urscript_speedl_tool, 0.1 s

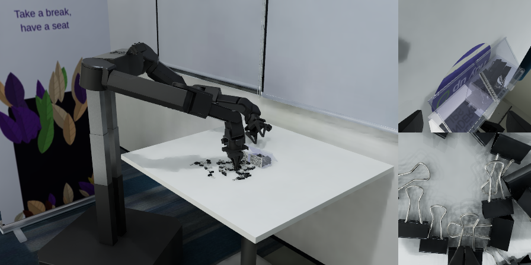R 162 781 1708, 6 100 4, 89 -7 44, 1. L 293 744 1950, 13 56 -82, 50 -75 -44, 60. Camera 802, 0 34 94, 100 0 0

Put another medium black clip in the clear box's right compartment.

speedl(in_tool([-0.013, 0.010, -0.075, -0.04, -0.09, -0.02]), a=5) # right
rq_move(214) # right
speedl(in_tool([0.000, 0.000, 0.000, 0.00, 0.00, 0.00]), a=5) # left
rq_move(101) # left
